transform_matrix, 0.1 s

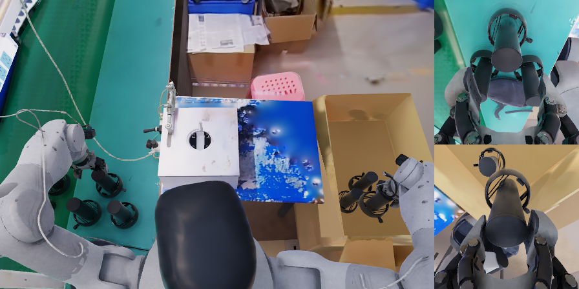R 266 -610 170, 11 -15 -98, -63 -77 5, 52. L 339 400 218, 0 0 -100, 8 -100 0, 82. Camera -37 -38 1181, 44 1 -90, 0 -100 -1
right matrix: 0.767 -0.632 0.110 0.266 -0.615 -0.774 -0.152 -0.610 0.182 0.049 -0.982 0.170; gripper: 0.052
left matrix: 0.997 0.083 -0.003 0.339 0.083 -0.997 0.000 0.400 -0.003 0.000 -1.000 0.218; gripper: 0.082

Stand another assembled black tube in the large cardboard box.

right matrix: 0.720 -0.684 0.118 0.258 -0.670 -0.729 -0.139 -0.652 0.181 0.021 -0.983 0.114; gripper: 0.031
left matrix: 0.997 0.083 -0.002 0.339 0.083 -0.997 0.000 0.400 -0.002 0.000 -1.000 0.218
